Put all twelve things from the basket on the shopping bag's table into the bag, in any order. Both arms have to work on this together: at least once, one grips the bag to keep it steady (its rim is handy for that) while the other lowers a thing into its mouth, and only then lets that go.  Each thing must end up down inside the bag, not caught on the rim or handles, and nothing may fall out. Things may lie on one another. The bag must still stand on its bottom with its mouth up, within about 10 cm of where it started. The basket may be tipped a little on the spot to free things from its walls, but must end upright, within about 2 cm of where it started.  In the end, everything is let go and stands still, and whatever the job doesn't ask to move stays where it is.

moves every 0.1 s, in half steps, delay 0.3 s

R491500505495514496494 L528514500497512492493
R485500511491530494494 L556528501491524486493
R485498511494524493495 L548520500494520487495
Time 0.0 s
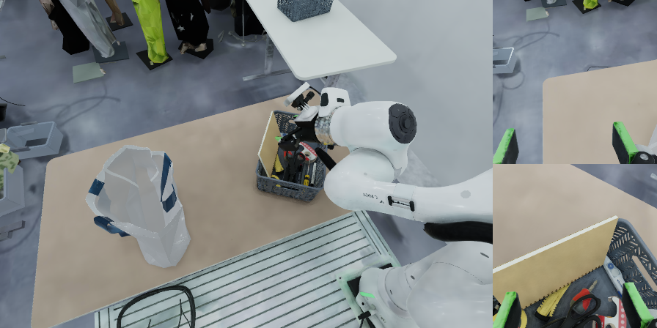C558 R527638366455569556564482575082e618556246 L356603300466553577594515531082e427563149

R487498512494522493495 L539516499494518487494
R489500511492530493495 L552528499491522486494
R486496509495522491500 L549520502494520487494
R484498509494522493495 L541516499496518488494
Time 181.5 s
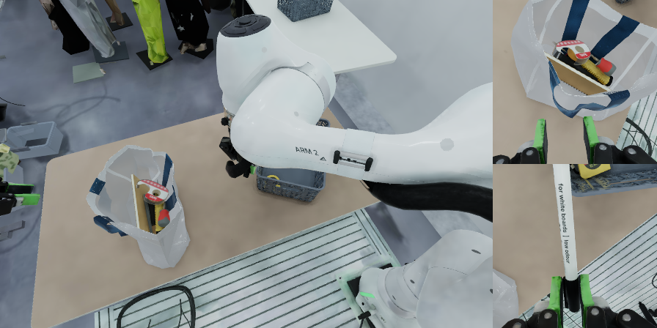C558 R498628326502600498596497471013e599556267 L387610300547580537577483438033e389564160

R460492486
R463496490500496500490
R451494482502492501490
R430492470501490503490
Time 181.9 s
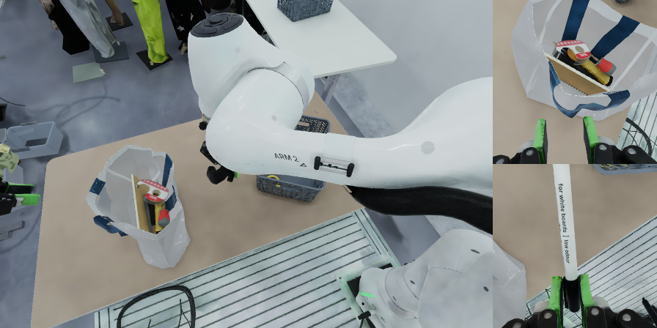C558 R488626321501600498597499476013e594557269 L387610300547580537577483438033e389564160

R458498485
R461498489502496501490
R449498482502492501490
R429500472502490501490
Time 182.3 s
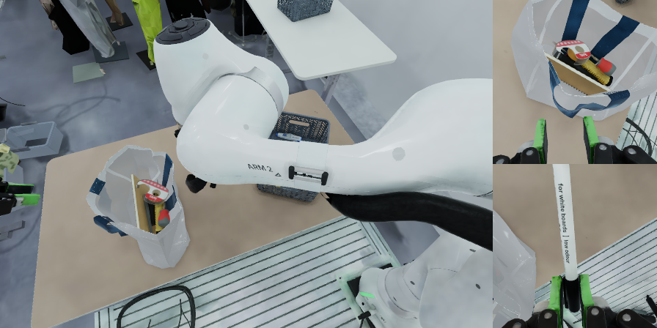C558 R477626317499600498598500481013e587559272 L387610300547580537577483438033e389564160

R458502487
R461496489502496501490
R450494480501494503490
R432500471501492503490
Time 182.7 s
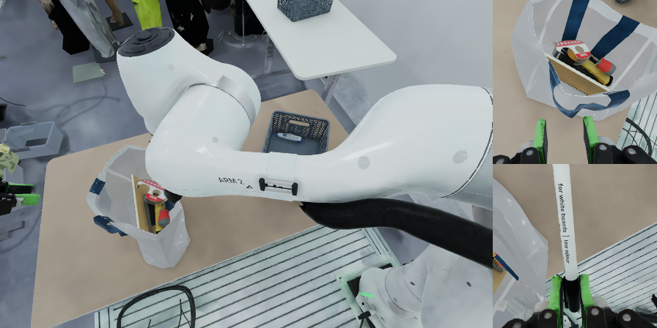C558 R466626312499600498599501487013e580563274 L387610300547580537577483438033e389564160

R458504487
R461498489502494501490
R450494480502492501490
R431500472502492501490
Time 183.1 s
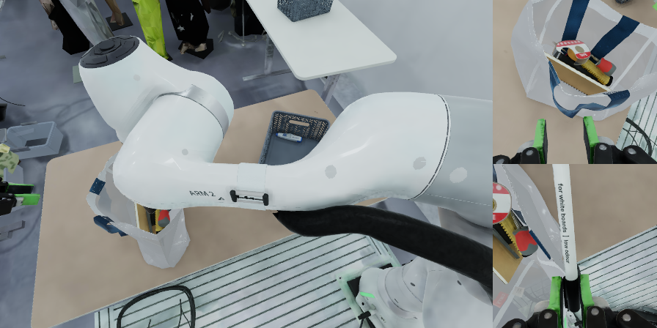C558 R456626308497600498600503492013e572567276 L387610300547580537577483438033e389564160

R457504489
R467516495495496502490
R461530491488494504490
R450540486488494504490
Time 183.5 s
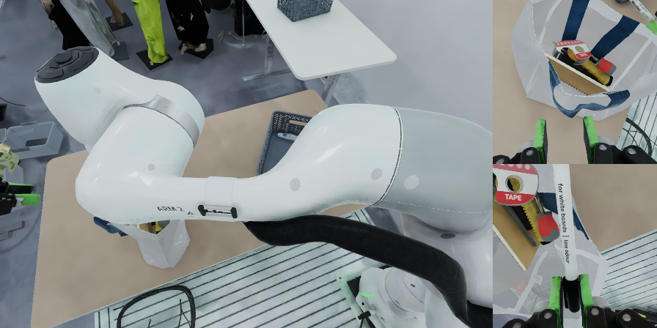C558 R445626303496600499600504497013e564573278 L387610300547580537577483438033e389564160

R462552498483498504490
R477554499479498504490
R484558507479498504490
R485542505486500503490
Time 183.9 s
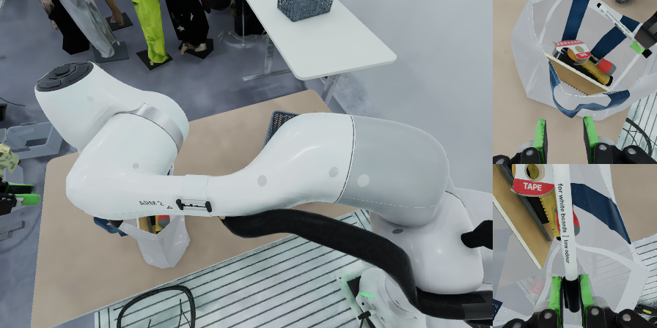C558 R438633301494599491600506500013e558579281 L387610300547580537577483438033e389564160

R488528497488500502490
R490524498488500502490
R490532504488500502490
R490528504492498503490
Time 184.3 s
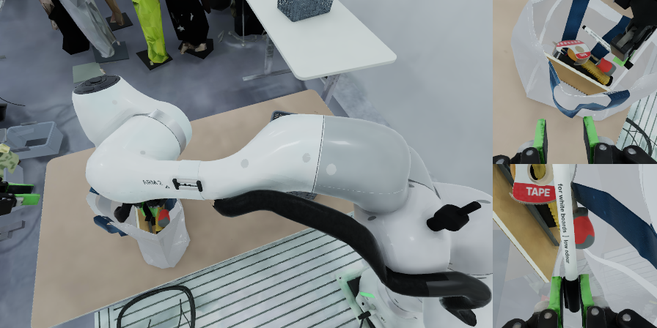C558 R435644301492597477600508500013e555584286 L387610300547580537577483438033e389564160

R494516500495498502490
R496512500495500502490
R495514502493500501490
R495514502
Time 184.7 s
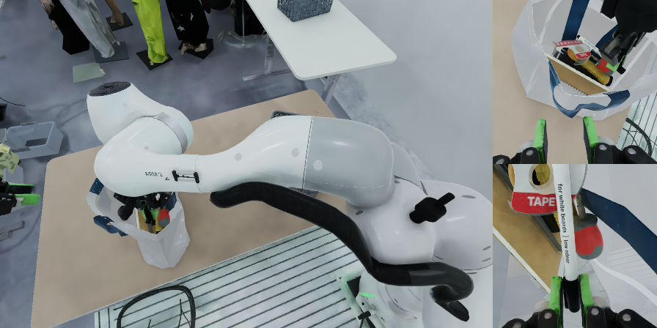C558 R433650302491595471600509500013e554587288 L387610300547580537577483438033e389564160

R493512501496500500490
R494512500
R497508501
hold
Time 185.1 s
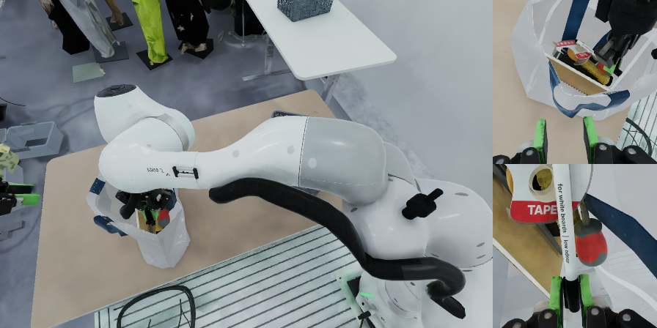C558 R432653302491594468600510500013e553588289 L387610300547580537577483438033e389564160

hold
hold
hold
hold
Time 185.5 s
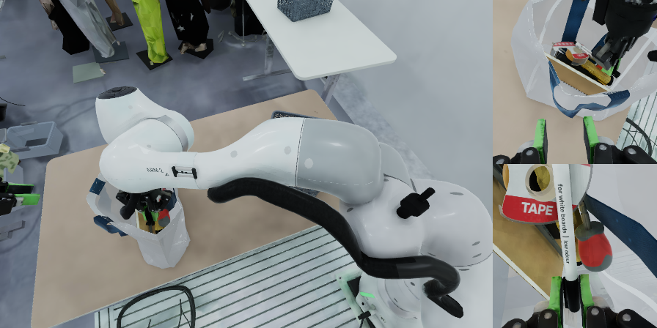C558 R432654302491594467600510500013e552589290 L387610300547580537577483438033e389564160

R500500500497500501514
R500500500497500501510
R499500502500500500510
hold
hold
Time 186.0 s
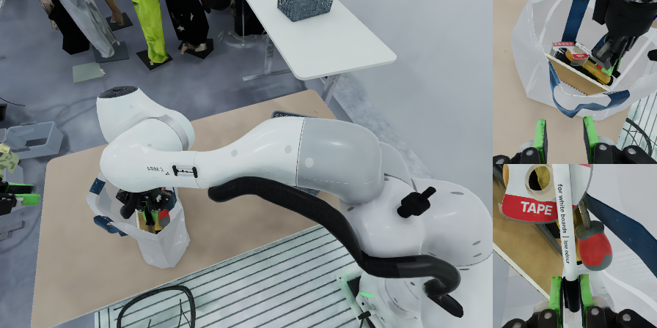C558 R432654302490593466599510500019e553589290 L387610300547580537577483438033e389564160

hold
hold
hold
hold
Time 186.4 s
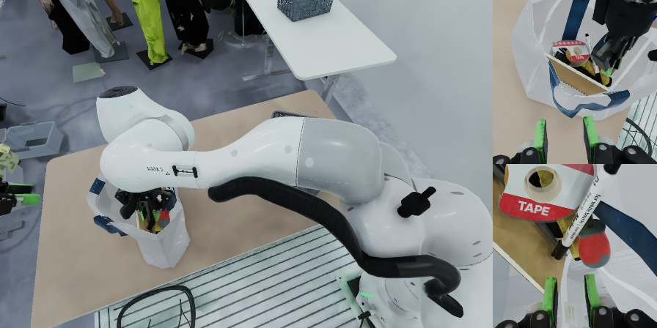C558 R432654302490594467599510500023e553589290 L387610300547580537577483438033e389564160

hold
hold
R512458498513500499500
R525414497527502496500
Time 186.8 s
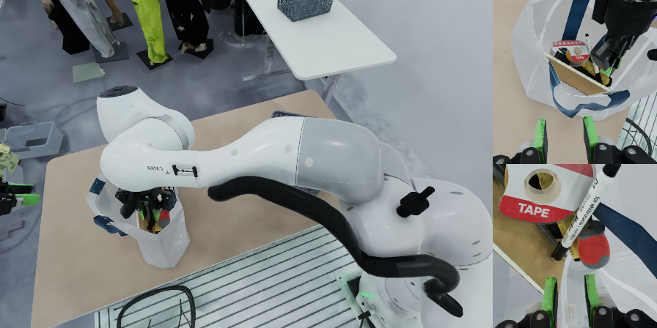C558 R432653302490594466599510500023e553587288 L387610300547580537577483438033e389564160

R536384491535504494500
R537396493533504494500
R544426513526506495500
R556430521521508496500
R569456528507512499513
